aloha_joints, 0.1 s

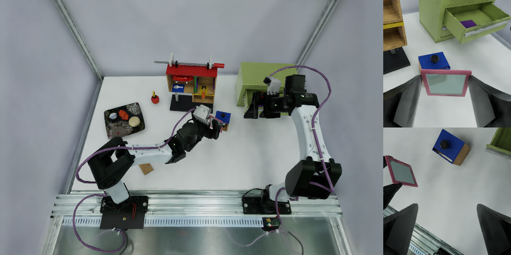R joints -7 83 81 -58 -36 -8, 321 -246 232, 48 52 -70, 32 -85 -42, 88. L joints -57 97 51 41 -18 -13, 313 -82 194, 79 -61 -8, -59 -78 19, 67. Camera -174 2 951, 51 1 -86, 1 -100 -1
[-0.998, 1.694, 0.882, 0.711, -0.321, -0.227, 0.74, -0.126, 1.446, 1.413, -1.016, -0.625, -0.140, 0.97]

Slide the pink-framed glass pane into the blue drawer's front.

[-1.057, 1.840, 1.003, 0.788, -0.556, -0.116, 0.29, -0.137, 1.538, 1.542, -1.049, -0.443, -0.081, 0.97]
